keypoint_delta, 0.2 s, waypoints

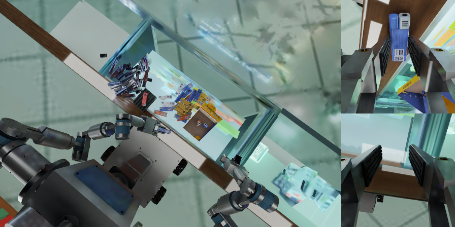R 298 978 -108, 13 98 15, 89 -5 -44, 38. L -47 1104 44, 44 89 -12, 28 -1 96, 24. Camera 1125, 0 99 13, 100 0 0

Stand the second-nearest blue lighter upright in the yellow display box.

R500500500496500502504500498 L500500500498500490503500509
